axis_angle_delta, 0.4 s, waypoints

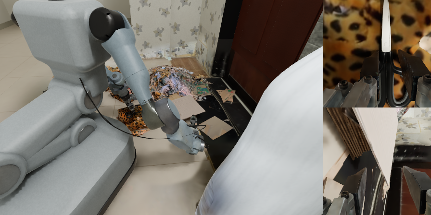R 368 -470 104, 95 24 -22, 22 5 98, 43. L 267 -73 89, 23 -16 -96, -57 -82 0, 21. Camera -519 -644 869, 72 33 -61, 42 -91 0

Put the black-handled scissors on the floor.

right position: 0.0 0.0 0.0; gripper: 4.1
left position: -0.1 0.0 -0.1; rotation: -0.03 0.58 -0.81 0.1; gripper: 0.0
